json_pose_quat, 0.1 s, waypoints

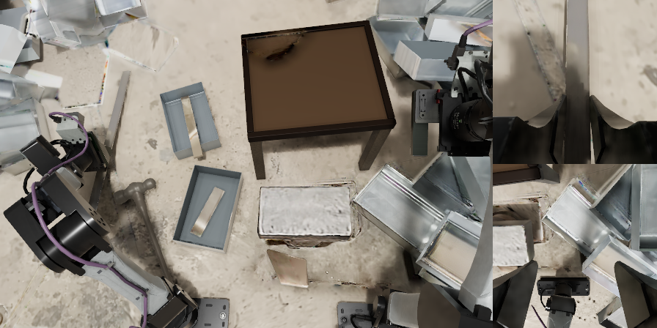R 274 -271 316, 45 -1 -89, -2 -100 0, 87. L 407 490 48, 84 -4 -54, 3 -99 11, 26. Camera -9 -3 884, 40 10 -91, 4 -99 -10
{"right": {"position": [0.274, -0.271, 0.316], "rotation": [0.004, 0.973, -0.009, 0.229], "gripper": 0.087}, "left": {"position": [0.407, 0.490, 0.048], "rotation": [0.042, 0.877, 0.039, 0.478], "gripper": 0.026}}

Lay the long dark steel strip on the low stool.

{"right": {"position": [0.273, -0.271, 0.316]}, "left": {"position": [0.423, 0.493, 0.101], "rotation": [0.015, 0.850, -0.006, 0.527], "gripper": 0.000}}
